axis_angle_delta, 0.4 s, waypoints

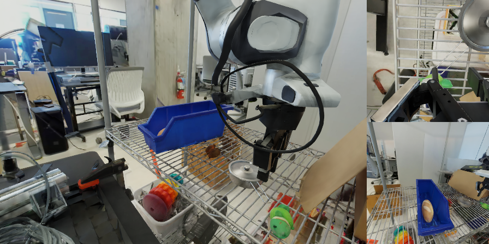R 594 -85 92, 0 2 -100, 98 19 0, 44. Camera 231 -254 333, 56 75 -35, 80 -59 3

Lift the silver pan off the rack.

position: 0.8 0.8 -0.5; rotation: -0.06 0.02 -1.00 22.9; gripper: 4.5
